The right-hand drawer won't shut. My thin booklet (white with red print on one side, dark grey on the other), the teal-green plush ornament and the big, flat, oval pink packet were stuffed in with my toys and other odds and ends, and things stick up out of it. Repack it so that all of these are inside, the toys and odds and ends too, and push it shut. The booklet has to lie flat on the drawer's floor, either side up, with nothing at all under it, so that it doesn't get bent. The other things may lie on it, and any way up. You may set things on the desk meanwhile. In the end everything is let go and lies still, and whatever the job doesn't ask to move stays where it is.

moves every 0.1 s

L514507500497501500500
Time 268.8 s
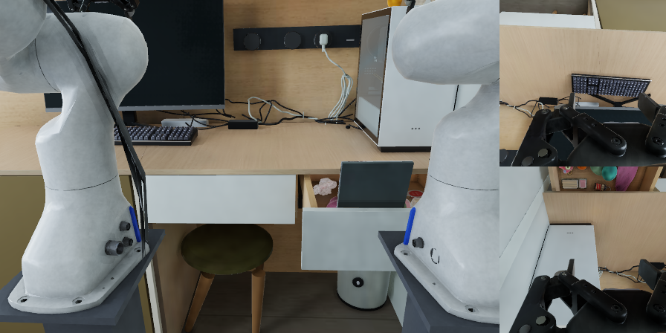C520 R600495465501588548400499505088e578451316 L420496475502589546400501502087e428450326

L527513499495502501500
L540519499493503501500
L537516500493502500500
L540517500492503499500
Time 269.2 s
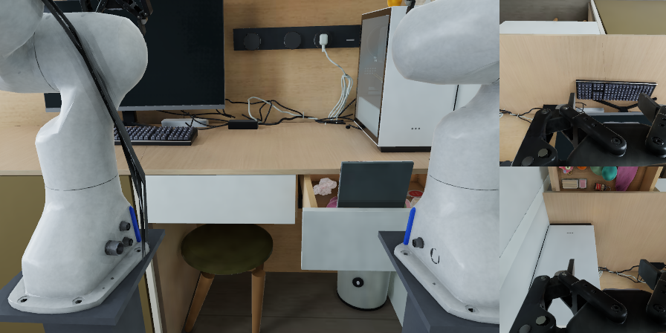C520 R600495465501588548400499505088e578451316 L428501474501591541400499505087e427448327

L542517500492503499500
L547520500491503499500
L539515500492502499500
L540516500491502499500
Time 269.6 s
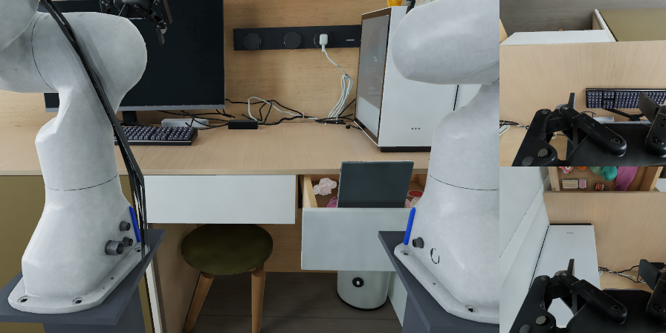C520 R600495465501588548400499505088e578451316 L438507474501594535400498509087e426444332

L542515501491502499500
L547516501490502499500
L540511502492502499500
L541512502492502499500
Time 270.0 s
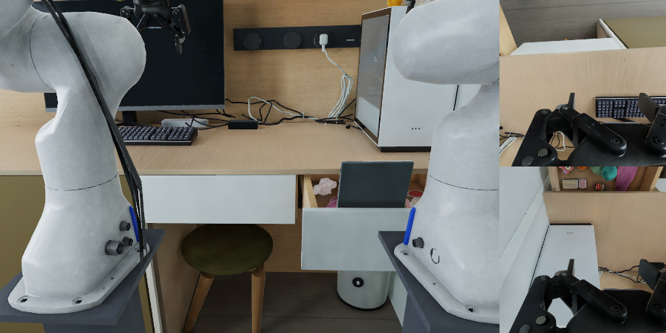C520 R600495465501588548400499505088e578451316 L448512473502596528401498512087e425440337

L543514502491502499500
L549516502491503499500
L541512503492502499500
L543513503492502499500
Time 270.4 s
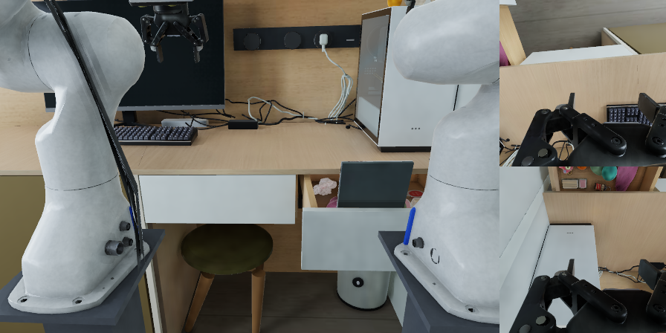C520 R600495465501588548400499505088e578451316 L459517473501598521401498515087e426435345

L545514504492502499500
L550517503491502499500
L542513504492502499500
L543514505492502499500
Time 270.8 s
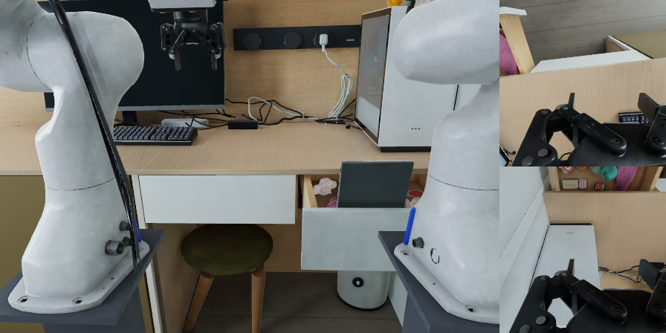C520 R600495465501588548400499505088e578451316 L469522472501599514402498518087e427430354

L546515505492502499500
L551517504491502499500
L543513504493501499500
L545515504492502499500
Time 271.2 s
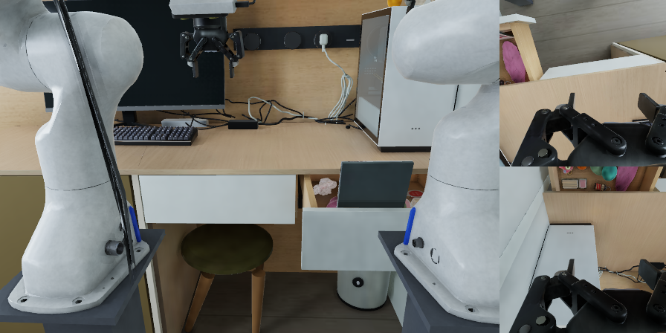C520 R600495465501588548400499505088e578451316 L479527472500600507402499521087e430426364

L547516504492502499500
L552518503491502499500
L544514503493501499500
L545515503492501499500
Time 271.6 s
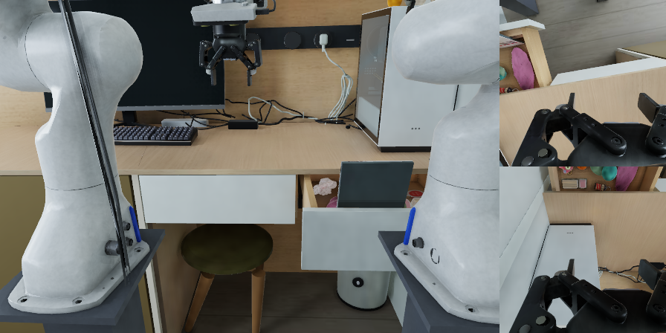C520 R600495465501588548400499505088e578451316 L488531472499600501403499523087e433424373

L547516503492502499500
L551518503491502499500
L543514502492501499500
L544515502491501499500
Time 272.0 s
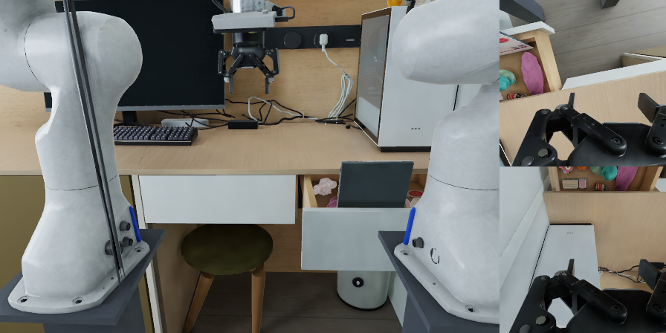C520 R600495465501588548400499505088e578451316 L499536473499600495403500526087e438423385

L546516502491502500500
L550517501490503500500
L541513500492502500500
L542514501491502501500
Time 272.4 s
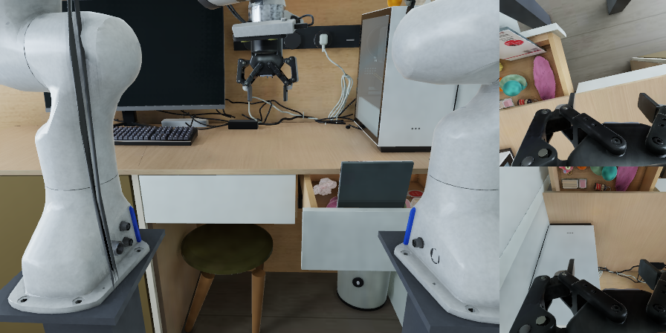C520 R600495465501588548400499505088e578451316 L511542472500599487404504529087e443425398

L542515501491502502500
L547517502491503502500
L539513503493502502500
L540515503492503502500
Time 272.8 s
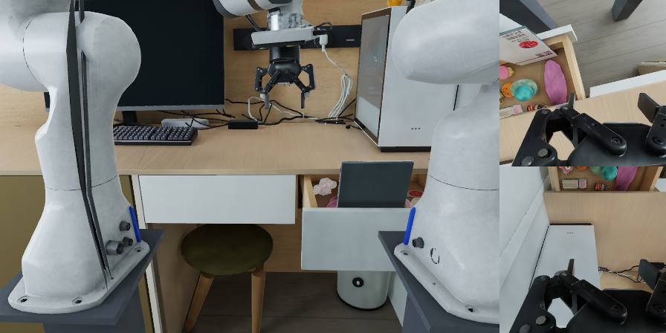C520 R600495465501588548400499505088e578451316 L521546472500598481405506531087e447428407

L541516503492503503500
L545518503491503503500
L537514504493503503500
L539517504493503503500
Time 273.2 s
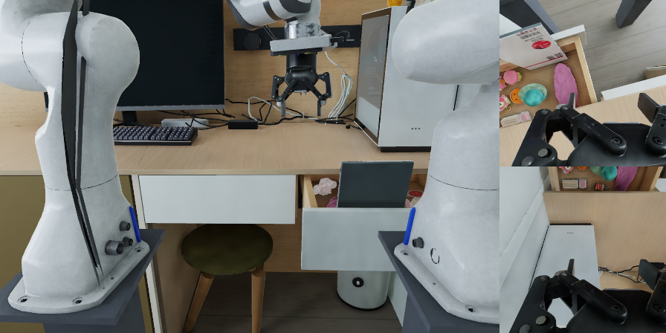C520 R600495465501588548400499505088e578451316 L532552471498596473406507533087e454434419

L541518504492503503500
L546519503491503503500
L538515503493503502500
L539518504495502502500
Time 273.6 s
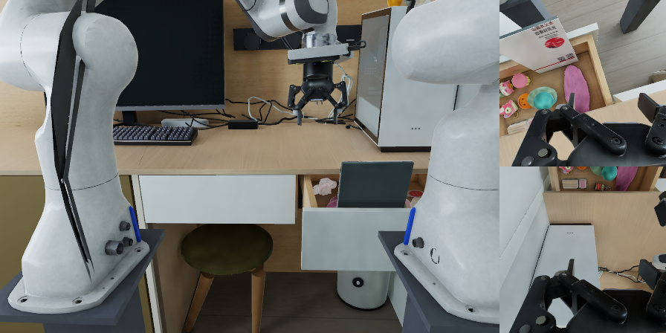C520 R600495465501588548400499505088e578451316 L543558471496594466407509536087e460441428

L540519504497501502500
L544521503498501502500
L536516503
L537518502
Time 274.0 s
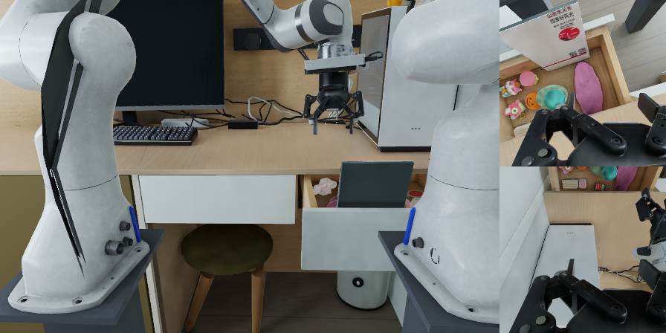C520 R600495465501588548400499505088e578451316 L553564470496593464407510536087e467449434

L537520503
L541522504
L533518504
L535520504
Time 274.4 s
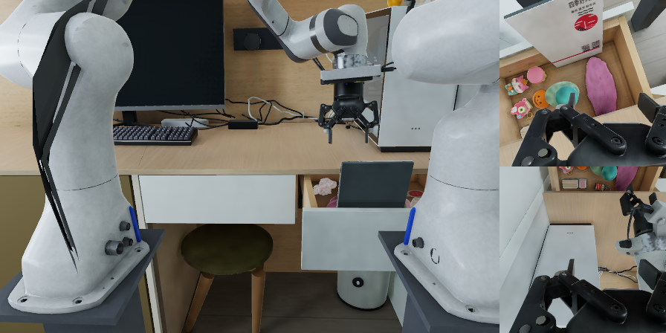C520 R600495465501588548400499505088e578451316 L562569470496593463407510536087e472456437

L536522504
L538523504
L533519504
L530518504
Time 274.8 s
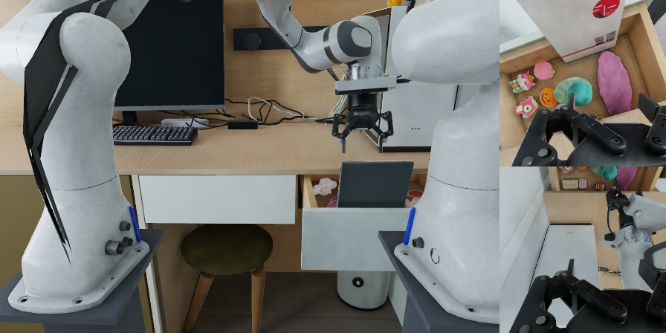C520 R600495465501588548400499505088e578451316 L572577469495593463407510536087e479466439

L527515505
L524513506
L521511506
L518509505
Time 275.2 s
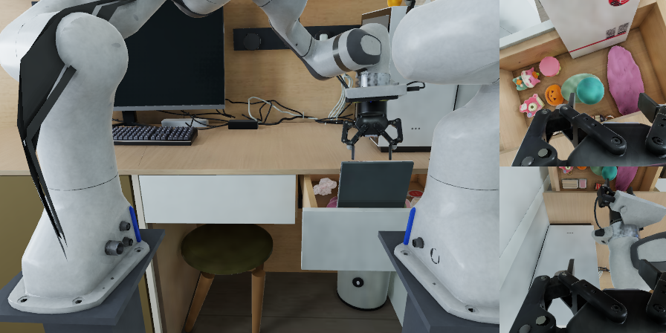C520 R600495465501588548400499505088e578451316 L578581468495593462407510536087e484473439

L515507505
L513505505
L512504505
L512504504
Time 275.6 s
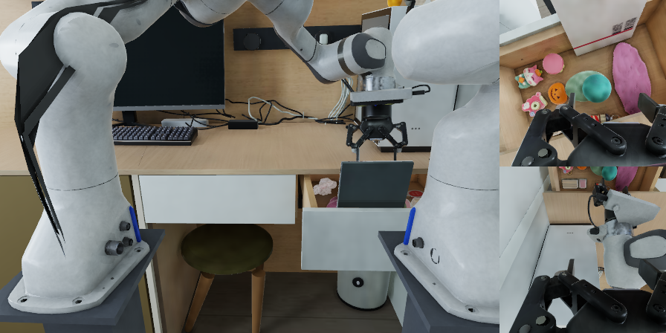C520 R600495465501588548400499505088e578451316 L581583469495592462407510536087e486477439

L512504504
L509503504
L506502504
L504500504
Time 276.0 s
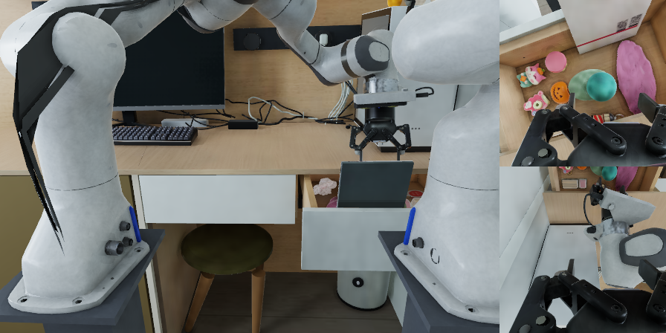C520 R600495465501588548400499505088e578451316 L583584468495592462407510536087e488480439

L503499504
L502498504
L502498504
L502498503
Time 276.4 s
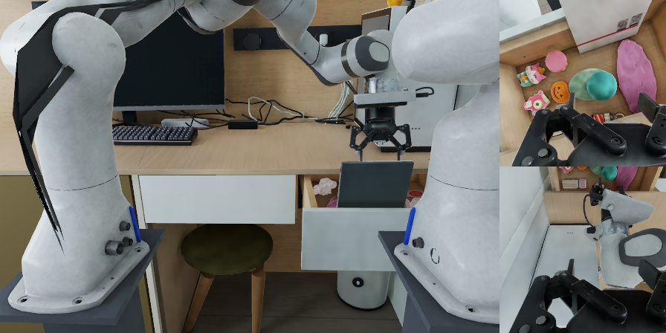C520 R600495465501588548400499505088e578451316 L583584469496592462407510536087e488480439

L502498503
L501499503
L501499503
L501499503
L501499503
L501499503
L502499502
L502499501
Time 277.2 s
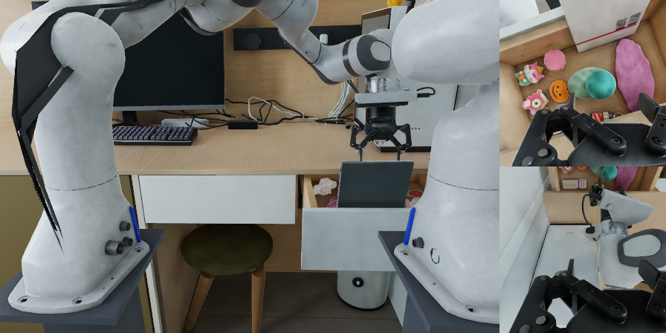C520 R600495465501588548400499505088e578451316 L583584469494593463407509536087e489481439

hold
hold
hold
hold
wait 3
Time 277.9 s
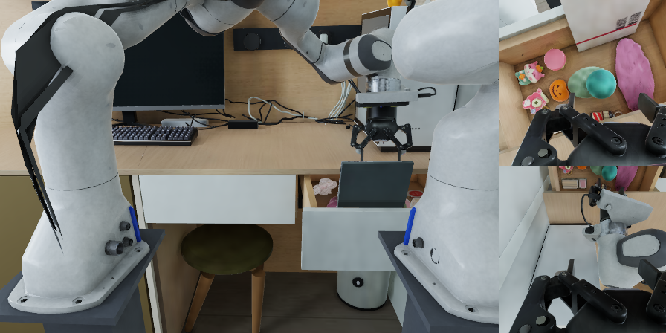C520 R600495465501588548400499505088e578451316 L584584469494593464407508536087e489482438

L499511496
L498522492501499501500
L498531489
L498536488502499501500
L498534488503499501495
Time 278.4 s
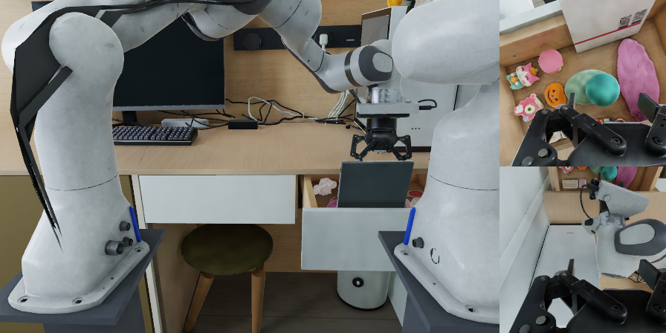C520 R600495465501588548400499505088e578451316 L583592467492593464407506536086e490484438

L498530490503499501495
L498523492503499500495
L499519494
L498514496
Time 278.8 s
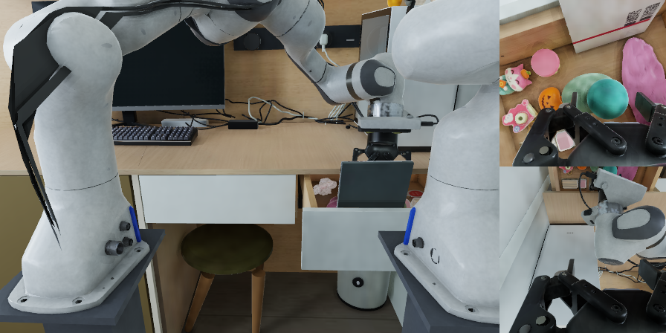C520 R600495465501588548400499505088e578451316 L583599464490593465407504536081e492487437

L498511497
L498507498
L499504499
L499502499502499499460
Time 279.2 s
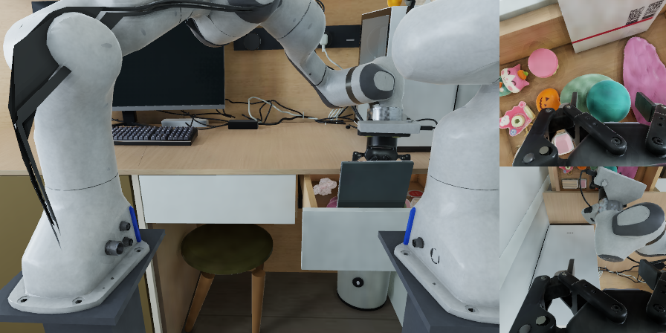C520 R600495465501588548400499505088e578451316 L582601464490593465407504536080e492487437

L499502499502499499460
L499502499501499499460
L499502499501499499460
L499501499501500499460
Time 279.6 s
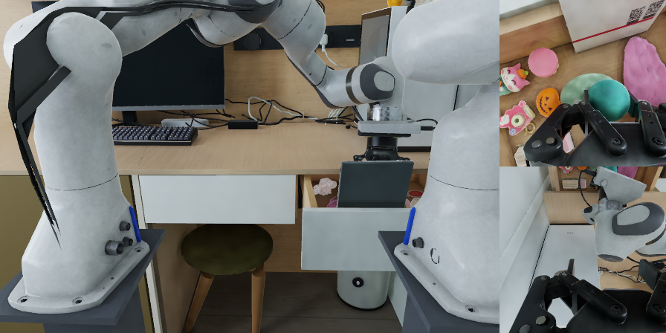C520 R600495465501588548400499505088e578451316 L582601464490593466406503535051e492487437

L499501499501500499460
L499501499501500499460
L499501499501500499460
L499501499
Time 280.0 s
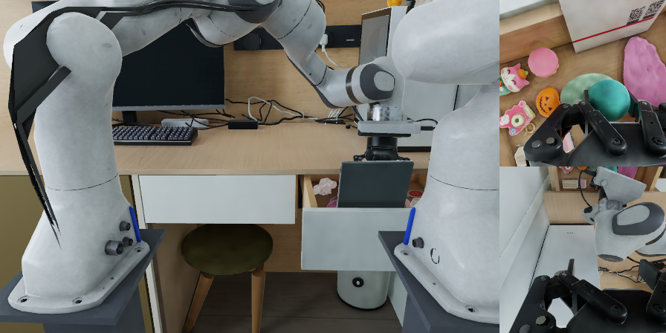C520 R600495465501588548400499505088e578451316 L582601464491593466406503535051e492487437

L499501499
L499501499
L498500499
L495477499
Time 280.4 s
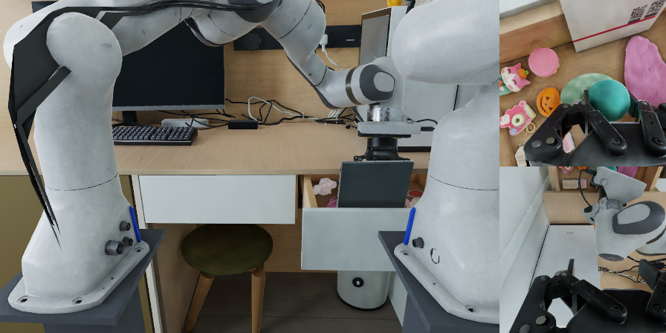C520 R600495465501588548400499505088e578451316 L583602464491594466406504535051e492487437

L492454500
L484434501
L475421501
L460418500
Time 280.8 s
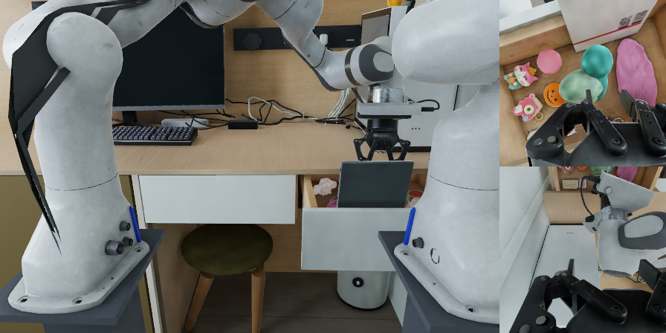C520 R600495465501588548400499505088e578451316 L581587466492595470407504536040e489476436

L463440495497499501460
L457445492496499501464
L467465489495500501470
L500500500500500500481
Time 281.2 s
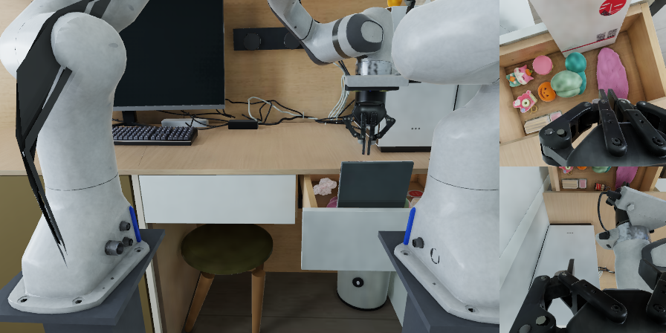C520 R600495465501588548400499505088e578451316 L573573468491595471406502534004e482463434

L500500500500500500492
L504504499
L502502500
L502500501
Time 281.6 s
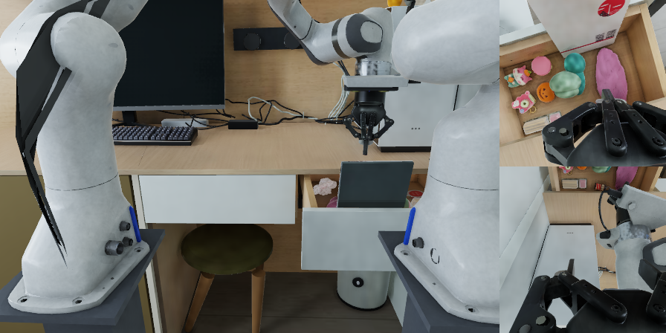C520 R600495465501588548400499505088e578451316 L573574468491595471406502534000e482463434

L503499501
L503499501
L503499500
L508511493497499498520
L512522485495498497520
L516533477493497496538
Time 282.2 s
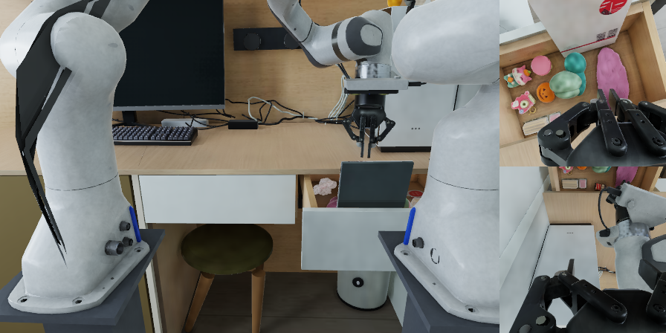C520 R600495465501588548400499505088e578451316 L573575468492595471406502534012e482463434

L519538471491496495528
L521540469490495495539
L521538469490495494530
L520536472491495495531
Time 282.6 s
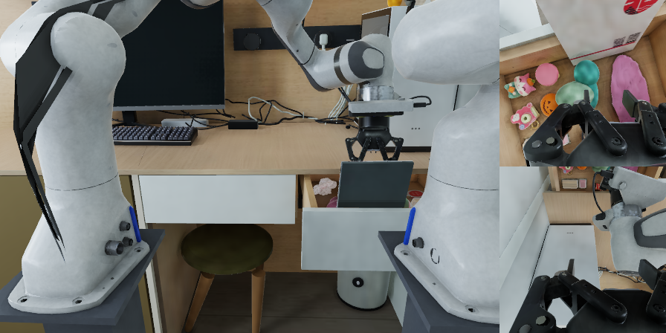C520 R600495465501588548400499505088e578451316 L576588460495594465405507531051e485469436

L518535473492496495521
L515533476493497496511
L512532477495498497500
L510531479496498497500
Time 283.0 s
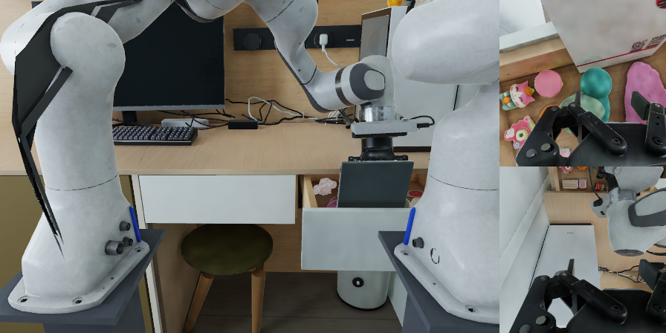C520 R600495465501588548400499505088e578451316 L579599454498592462405510529072e487475437

L509530480496498498500
L508527481496499498500
L508525483497498498500
L508521486497498498500
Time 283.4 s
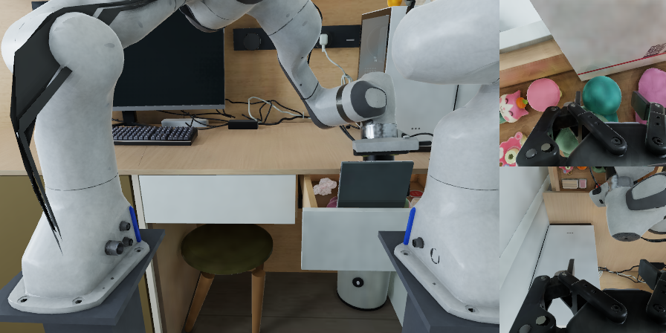C520 R600495465501588548400499505088e578451316 L579609448499592461405511529072e489480437

L508518488497498498500
L507513491497498498500
L507510493498499498500
L507505495
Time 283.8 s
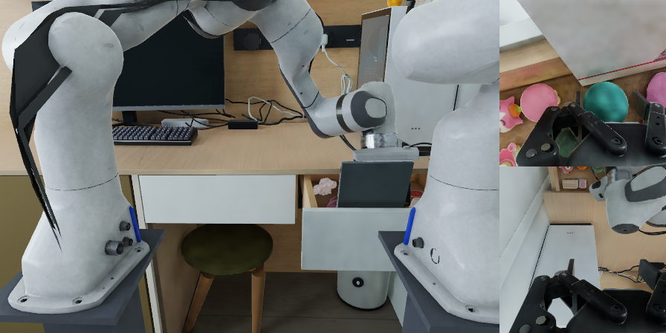C520 R600495465501588548400499505088e578451316 L579614446499592460405511529072e490483437

L507501496
L506499497498499499460
L506499498498499499460
L506499498498499499460
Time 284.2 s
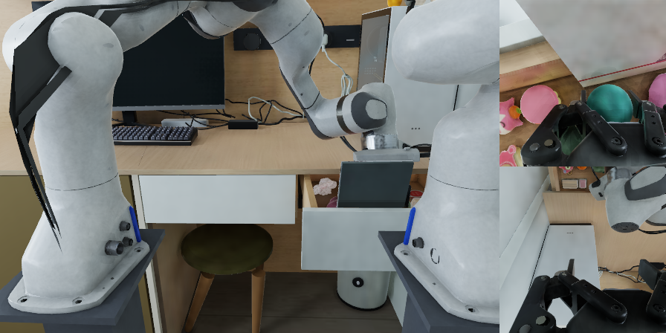C520 R600495465501588548400499505088e578451316 L580614446499592460405512529059e491483437

L506499499498499499460
L506499499498499499460
L506499499498499499460
L506499499498499499460
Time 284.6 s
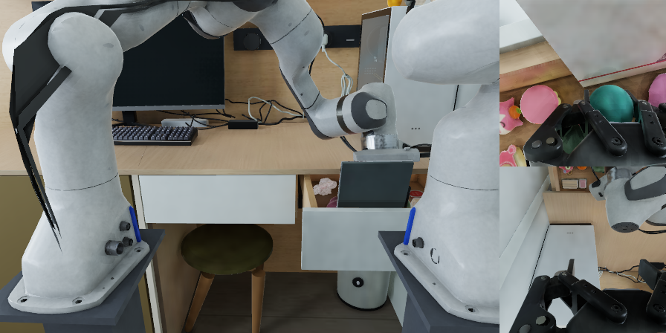C520 R600495465501588548400499505088e578451316 L580614446499592460405512529051e491483437

L506499499
L506499499
L505499499
L503500499
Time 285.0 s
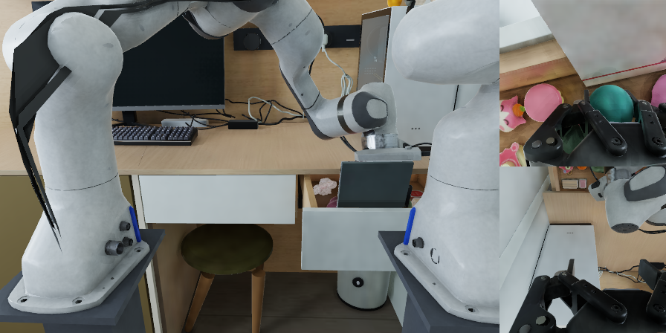C520 R600495465501588548400499505088e578451316 L581614445500591459405513527051e491483437

L501483501
L499466503
L496450504
L491438504
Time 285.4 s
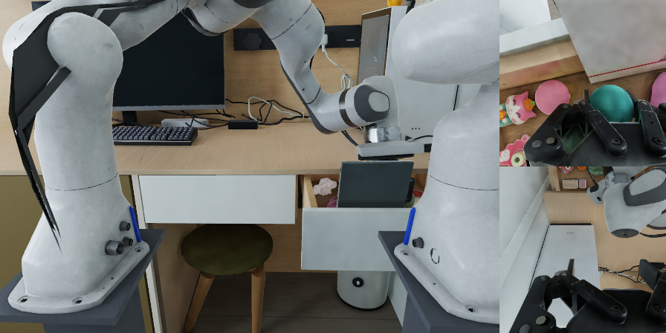C520 R600495465501588548400499505088e578451316 L583608447502591460405514527051e490480436

L481428504
L470424503
L459422501
L452422500
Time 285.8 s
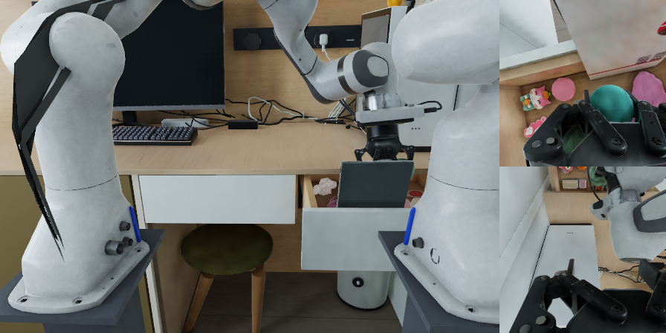C520 R600495465501588548400499505088e578451316 L581588450502591460405514526051e485468435

L458444497
L466465494
L475485491
L482496489
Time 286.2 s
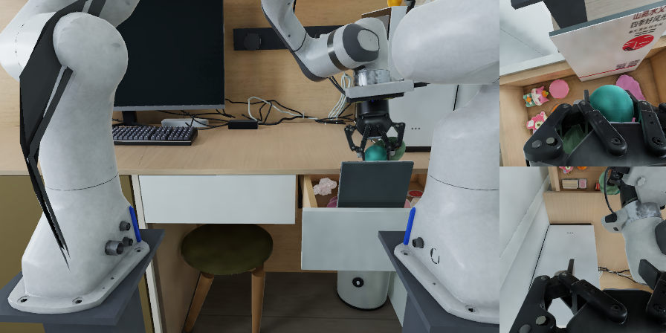C520 R600495465501588548400499505088e578451316 L575577452502592460404513526051e479458433

L486498490
L488497493
L490495495
L491495495
L491495495
L491495495
L491495495
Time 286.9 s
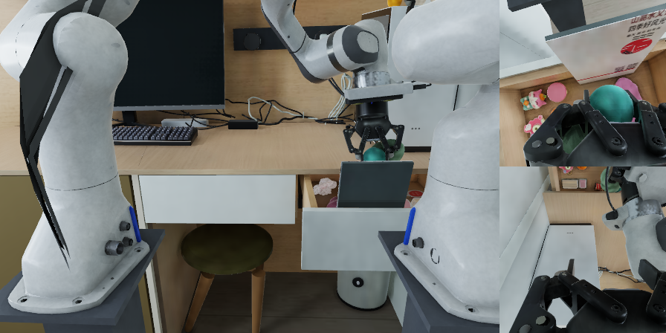C520 R600495465501588548400499505088e578451316 L574578450501591459404513527051e479458433

L491495496
L491495497
L492495498
L494496499
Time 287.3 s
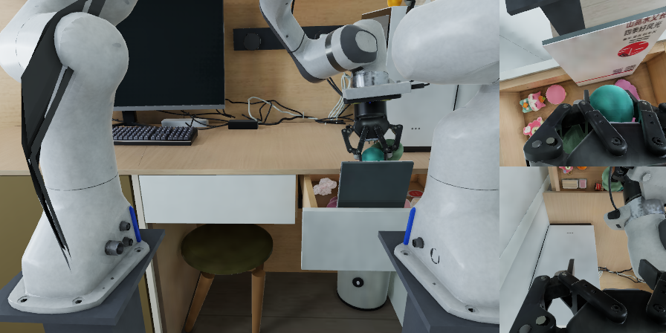C520 R600495465501588548400499505088e578451316 L572578449500591459405513527051e478457433

L495496498
L496496498
L496497499
L496497499
L496497499
L496497499
L497497499
L497497499
L497497500
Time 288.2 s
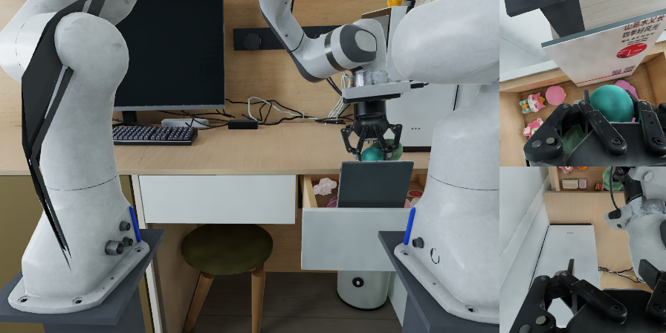C520 R600495465501588548400499505088e578451316 L572577449500591459405513528051e478457432

L497497500
L498498500
L498498499
L498499499
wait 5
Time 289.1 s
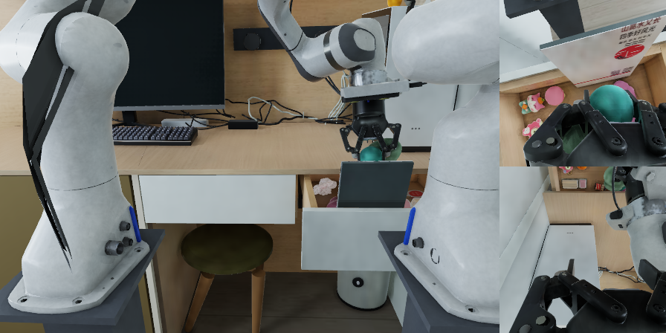C520 R600495465501588548400499505088e578451316 L571577449500591459405513528051e477456432

hold
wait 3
R494514501496500501500 L493497511
R487527502492500501500 L485494522
R481540503488500502500 L477491532
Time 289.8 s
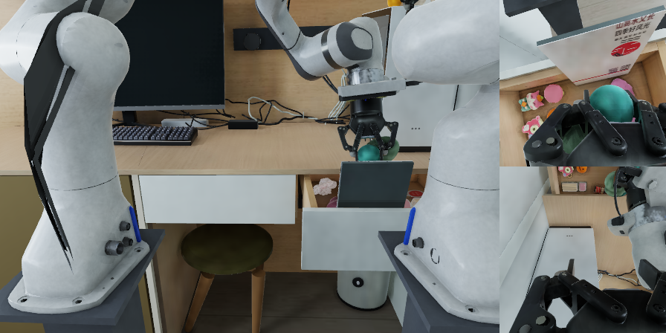C520 R599499465501589545400499505088e578450317 L570576452501591459405514528051e476455433

R482534504489500502500 L478492527
R480536505488501502500 L475491527
R479537505488501503500 L474491526
R476541506487501503500 L472490529
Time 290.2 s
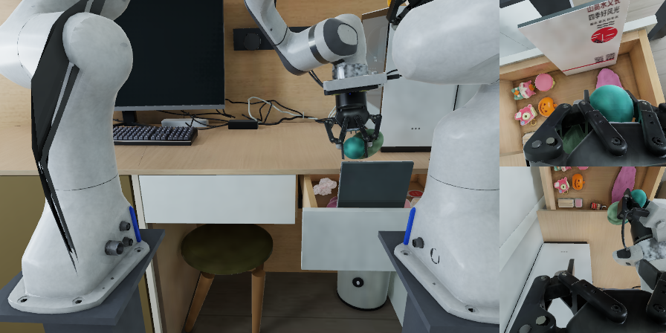C520 R594510465500594534400499505088e580444323 L563574461502591459405514527051e472454435

R480533505490501503500 L477492523
R480535506489501503500 L475493524
R479536507489502503500 L473494525
R476540508487502503500 L470494528
